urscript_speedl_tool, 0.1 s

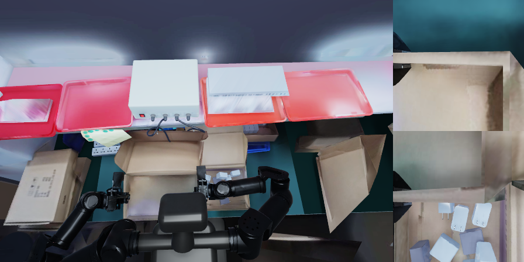R 29 1230 154, 0 100 2, 100 0 4, 10. L -388 1229 142, 0 99 17, 100 0 -1, 10. Camera 1411, 0 92 40, 100 0 0

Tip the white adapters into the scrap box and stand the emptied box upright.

speedl(in_tool([0.017, -0.145, 0.018, 0.01, -0.15, 0.00]), a=5) # right
rq_move(255) # right
speedl(in_tool([0.010, -0.142, 0.019, 0.00, -0.16, 0.00]), a=5) # left
rq_move(255) # left
